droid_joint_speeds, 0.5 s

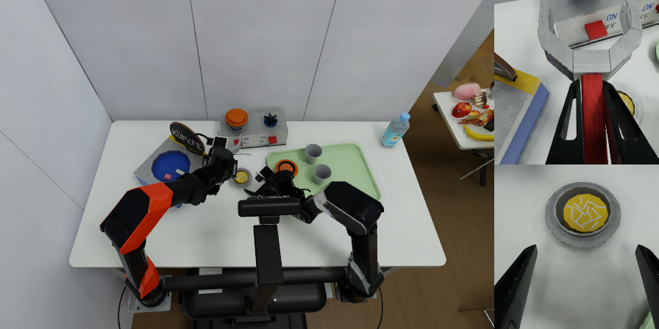R joints 45 113 -39 -47 1 -1, 321 -8 48, 61 63 -48, 72 -70 0, 77. L joints -44 99 -61 -7 28 -16, 365 95 149, 84 -16 -52, -19 -98 -1, 16. Camera -169 40 955, 53 -2 -85, -1 -100 1

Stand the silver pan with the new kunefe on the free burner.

[0.00, 0.02, -0.01, -0.01, 0.00, 0.00, 0.20, 0.00, 0.00, 0.00, 0.00, 0.00, 0.00, 1.00]
